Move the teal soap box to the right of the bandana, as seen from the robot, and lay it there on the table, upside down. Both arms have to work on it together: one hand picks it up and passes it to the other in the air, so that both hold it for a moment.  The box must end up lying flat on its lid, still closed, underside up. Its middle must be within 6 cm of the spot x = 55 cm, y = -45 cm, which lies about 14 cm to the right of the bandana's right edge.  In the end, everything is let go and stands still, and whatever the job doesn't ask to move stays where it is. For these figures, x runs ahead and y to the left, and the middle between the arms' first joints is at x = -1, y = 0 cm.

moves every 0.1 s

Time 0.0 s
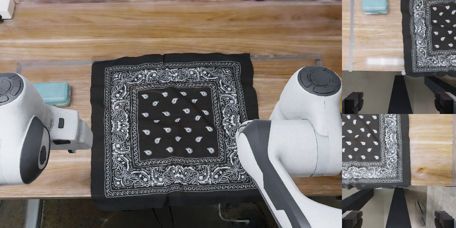C564 R565709330500600497600500503078e568622217 L437707329500600502600500502079e442623212

L497503508500495500500
L494506517500489500500
L490511530500483500500
L487517541499480500500
L489520542498482500500
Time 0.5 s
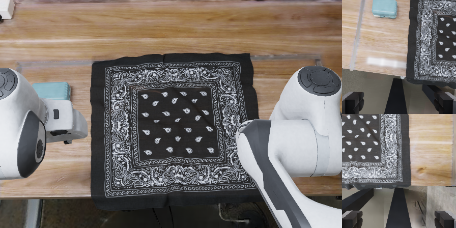C564 R565709330500600497600500503078e568622217 L434707334499600505599500517078e443621217

L489524546497481499500
L490526548496480499500
L491523543497482499500
L491524544497481499500
L491525546498480499500
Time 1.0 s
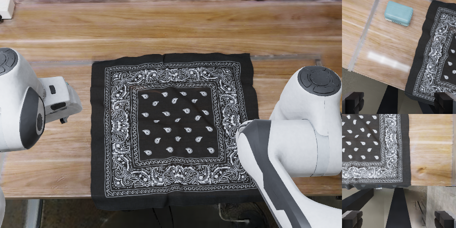C564 R565709330500600497600500503078e568622217 L428714348498600503592500538078e442617237

L492523541499482499500
L491525543499481499500
L490527544499480498500
L491525540499482498500
L491528542498481498500
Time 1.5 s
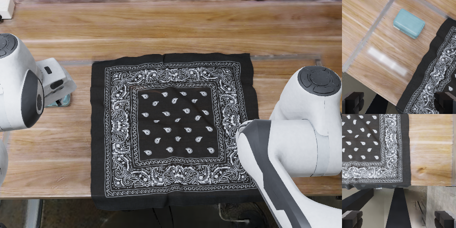C564 R565709330500600497600500503078e568622217 L423721360498600502582500558078e440617254

L491530543498480498500
L492528540499482499500
L491530542499481499500
L490532543499480499500
L491529539499482499500
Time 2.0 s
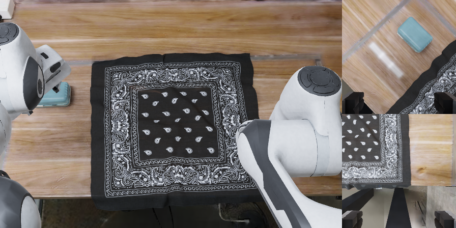C564 R565709330500600497600500503078e568622217 L419729373499600501566500575078e437620270

L490531540500481499500
L489533541500480499500
L489531537500482499500
L488534538499481499500
L488536539499480499500
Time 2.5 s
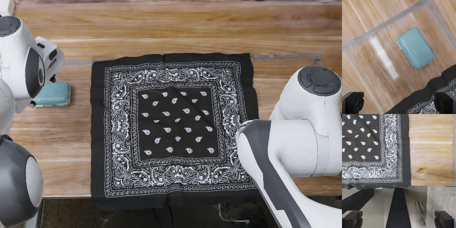C564 R565709330500600497600500503078e568622217 L415739384499600500548500588078e434626284

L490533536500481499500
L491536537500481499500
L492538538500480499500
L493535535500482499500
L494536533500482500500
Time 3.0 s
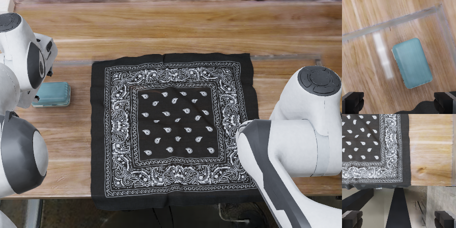C564 R565709330500600497600500503078e568622217 L410749394499600500528501596078e432635296

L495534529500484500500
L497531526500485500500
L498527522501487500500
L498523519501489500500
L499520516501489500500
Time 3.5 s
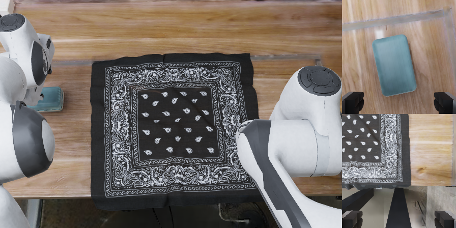C564 R565709330500600497600500503078e568622217 L408757400500600499514501599078e431642304

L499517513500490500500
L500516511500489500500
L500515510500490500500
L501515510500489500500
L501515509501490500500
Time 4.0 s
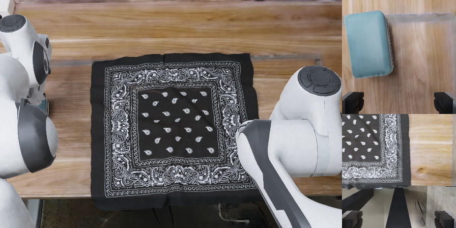C564 R565709330500600497600500503078e568622217 L407761403500600499502501600078e431645307

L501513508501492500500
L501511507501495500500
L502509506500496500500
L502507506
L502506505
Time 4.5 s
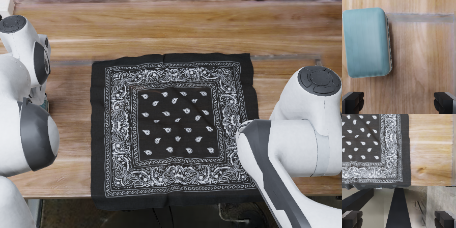C564 R565709330500600497600500503078e568622217 L407763404500600499498501600078e431647308

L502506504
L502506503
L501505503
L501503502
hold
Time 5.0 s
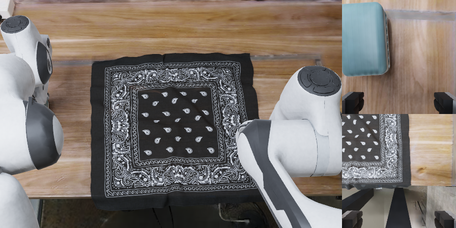C564 R565709330500600497600500503078e568622217 L408764405500600499496501600078e432648309

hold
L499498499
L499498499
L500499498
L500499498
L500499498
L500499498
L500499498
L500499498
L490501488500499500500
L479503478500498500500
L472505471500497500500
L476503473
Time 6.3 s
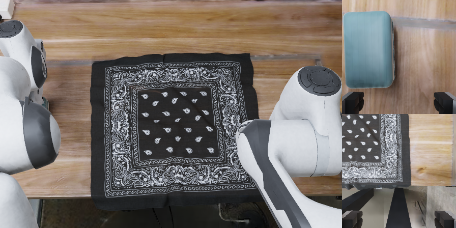C564 R565709330500600497600500503078e568622217 L402767401499600498492502600078e431648309

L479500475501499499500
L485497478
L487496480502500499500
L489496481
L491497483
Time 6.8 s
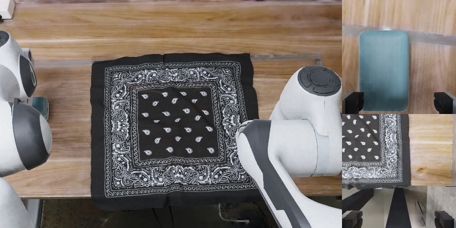C564 R565709330500600497600500503078e568622217 L396768395500600499489501599078e428646307

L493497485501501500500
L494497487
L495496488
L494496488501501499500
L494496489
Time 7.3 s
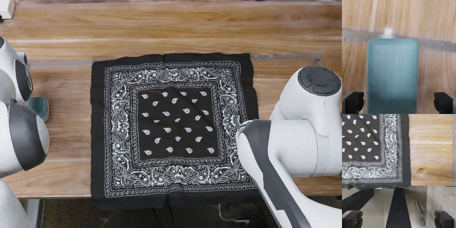C564 R565709330500600497600500503078e568622217 L393769392500600498487502599078e427645306

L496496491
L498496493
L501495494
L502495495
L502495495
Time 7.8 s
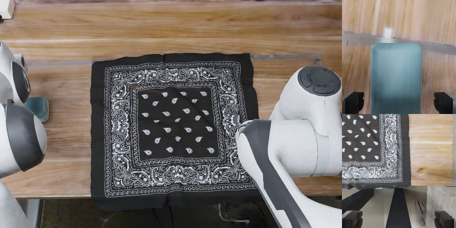C564 R565709330500600497600500503078e568622217 L392768390500600499488501599078e427645305

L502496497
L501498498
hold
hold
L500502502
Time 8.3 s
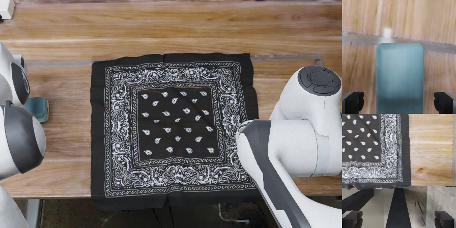C564 R565709330500600497600500503078e568622217 L392767389500600499489501599078e427643304

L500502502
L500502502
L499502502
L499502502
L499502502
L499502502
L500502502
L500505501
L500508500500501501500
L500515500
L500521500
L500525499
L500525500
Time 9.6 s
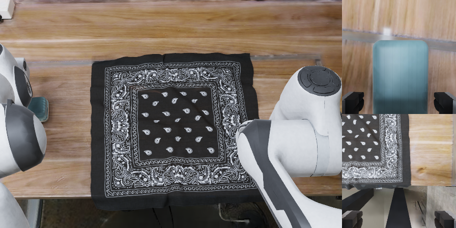C564 R565709330500600497600500503078e568622217 L393771389500600500489500599078e427645305

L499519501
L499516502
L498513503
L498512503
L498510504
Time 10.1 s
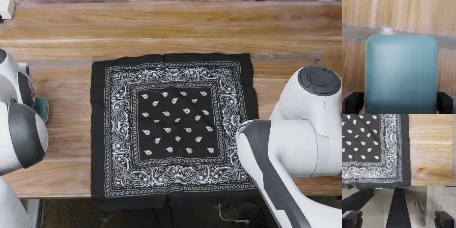C564 R565709330500600497600500503078e568622217 L393776388500600499489500599078e426648308

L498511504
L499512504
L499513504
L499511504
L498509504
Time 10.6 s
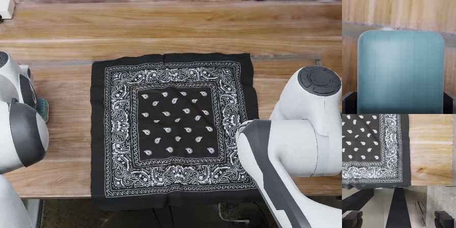C564 R565709330500600497600500503078e568622217 L393779388500600499489501599078e426649309

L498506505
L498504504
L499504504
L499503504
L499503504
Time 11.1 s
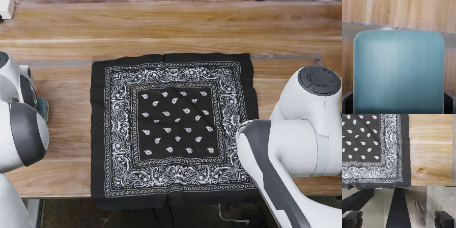C564 R565709330500600497600500503078e568622217 L393780389500600500489500599078e426650309

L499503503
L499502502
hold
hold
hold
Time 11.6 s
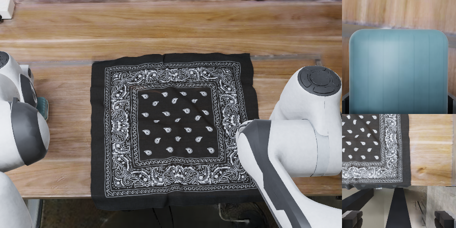C564 R565709330500600497600500503078e568622217 L392781390500600500490500599078e425651310

L500498499
L501498498
L501498498
L501498498
L501498498
L501498498
R499502506497503503500 L501498498500500499491
R497503512493507506500 L501498498500500499491
R495507523489511511500 L501498498500500500483
R493511534484515514500 L501499498500500500491
R492515543481517516500 L503485498500500500491
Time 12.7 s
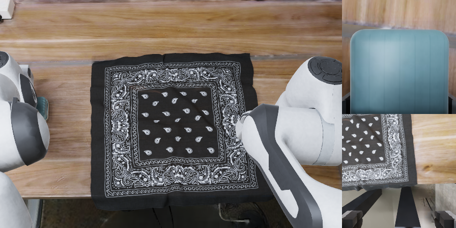C564 R563709334489599492599510494078e568620224 L392781390500600500490500599076e425651310

R491519548479517516500 L505472498500500500491
R491520546480516514500 L513459497500500496490
R490520542481514512500 L520450495500500492490
R489517537483513511500 L526447493500501489490
R491511526488509508500 L520461492500501492490
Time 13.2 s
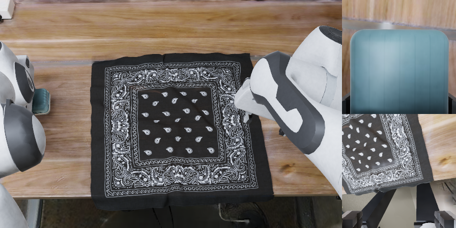C564 R560715347471593477594523474078e569616249 L398768391507600500490501599076e426644305

R491509524489508508500 L523466491501500490490
R490509524489509509500 L527471490501500487490
R489509526487511510500 L534470491500500484490
R492509521489508507500 L525477492500501488490
R492512523489508508500 L527476492500501488490
